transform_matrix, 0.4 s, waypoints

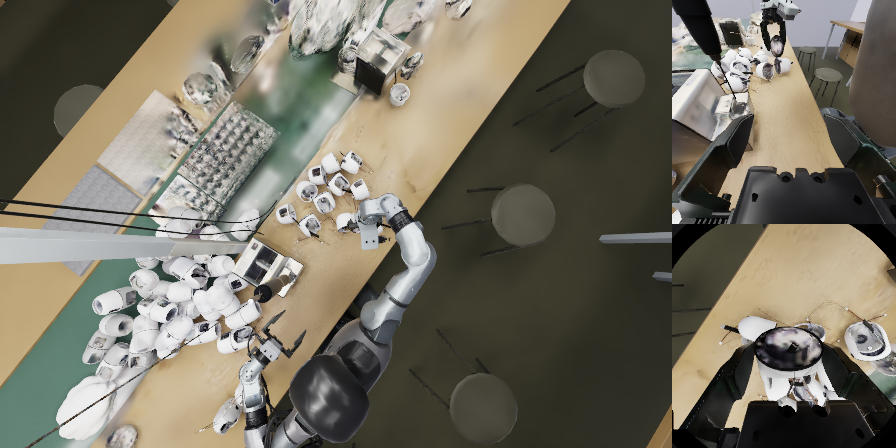R 171 -315 125, -10 17 -98, 74 67 4, 69. L 160 50 152, -10 -95 -30, -100 9 3, 81. Camera 202 -209 997, 5 -7 -100, -79 -61 0
right matrix: -0.662 0.742 -0.102 0.171 0.725 0.669 0.165 -0.315 0.191 0.035 -0.981 0.125; gripper: 0.069
left matrix: -0.001 -0.995 -0.095 0.160 -0.299 0.091 -0.950 0.050 0.954 0.028 -0.298 0.152; gripper: 0.081

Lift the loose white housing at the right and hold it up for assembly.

right matrix: -0.995 0.056 -0.086 0.156 0.027 0.949 0.313 -0.205 0.099 0.309 -0.946 0.123; gripper: 0.028
left matrix: -0.013 -0.994 -0.111 0.156 -0.283 0.110 -0.953 0.046 0.959 0.019 -0.283 0.154
